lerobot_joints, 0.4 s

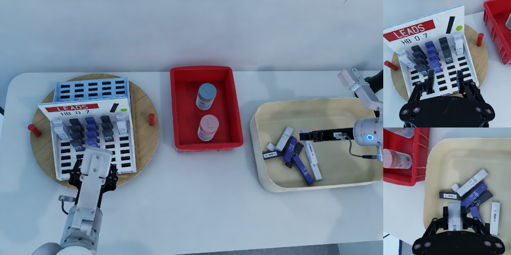R joints 106 42 -119 -75 139 49 -12, 551 -164 151, 25 40 -88, 22 -91 -35, 19. L joints -84 86 95 -126 -90 23 36, 478 329 204, 84 0 -54, -13 -97 -20, 35. Camera 300 203 868, 35 -10 -93, -3 -99 10
{"right_j1.pos": 105.8, "right_j2.pos": 41.9, "right_j3.pos": -118.8, "right_j4.pos": -75.1, "right_j5.pos": 139.2, "right_j6.pos": 49.2, "right_j7.pos": -12.3, "right_grip.pos": 27, "left_j1.pos": -83.9, "left_j2.pos": 85.9, "left_j3.pos": 95.3, "left_j4.pos": -126.4, "left_j5.pos": -90.4, "left_j6.pos": 23.4, "left_j7.pos": 35.6, "left_grip.pos": 50}

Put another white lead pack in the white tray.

{"right_j1.pos": 102.8, "right_j2.pos": 43.4, "right_j3.pos": -114.4, "right_j4.pos": -82.3, "right_j5.pos": 147.3, "right_j6.pos": 41.1, "right_j7.pos": -19.0, "right_grip.pos": 8, "left_j1.pos": -78.0, "left_j2.pos": 85.9, "left_j3.pos": 101.2, "left_j4.pos": -132.4, "left_j5.pos": -73.0, "left_j6.pos": 14.0, "left_j7.pos": 37.7, "left_grip.pos": 51}
